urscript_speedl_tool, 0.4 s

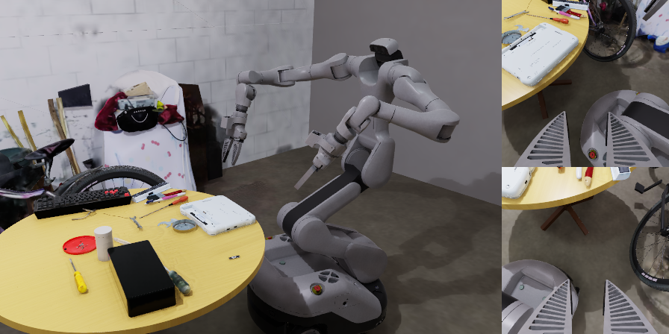R -105 742 2118, -24 94 -25, -73 0 69, 52. L 196 694 1723, -53 81 23, 39 0 92, 63. Base. Camera 816, 0 34 94, 100 0 0

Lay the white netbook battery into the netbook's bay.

speedl(in_tool([0.000, 0.000, 0.000, 0.00, 0.00, 0.00]), a=5) # right
rq_move(144) # right
speedl(in_tool([0.000, 0.000, 0.000, 0.00, 0.00, 0.00]), a=5) # left
rq_move(120) # left
set_base([0.049, 0.002, 0.019])
